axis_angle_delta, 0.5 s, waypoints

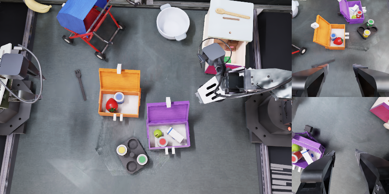R 44 -212 150, 19 21 -96, 51 -86 -9, 35. L 1 254 263, 2 -62 -78, -100 -2 -1, 42. Camera -196 -25 939, 26 0 -97, 4 -100 1

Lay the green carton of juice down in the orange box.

right position: 13.7 -7.3 -0.8; rotation: -0.28 0.65 -0.71 39.2; gripper: 3.6
left position: 0.0 0.0 0.0; rotation: 0.85 -0.29 -0.45 0.2; gripper: 4.2
